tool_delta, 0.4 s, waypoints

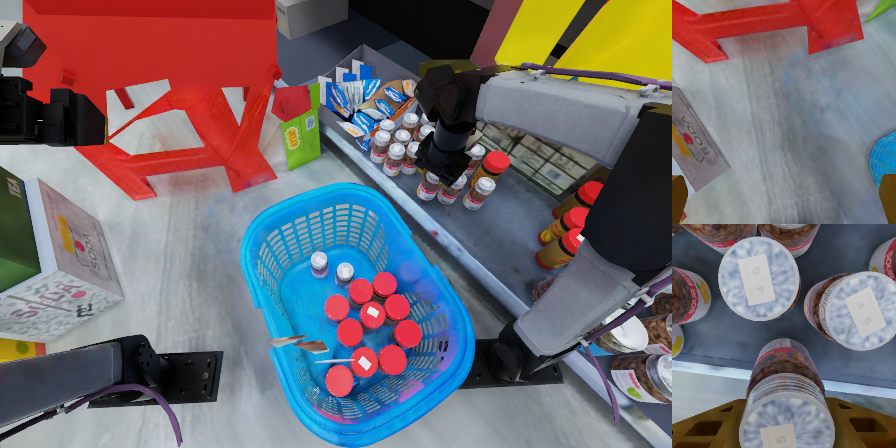R 231 474 393, 17 97 19, 72 1 -69, 35. L -355 259 275, -2 88 47, 100 1 3, 93. Camera 694, 2 87 49, 100 -2 0

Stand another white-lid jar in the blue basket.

R425542377498498485465 L500500500
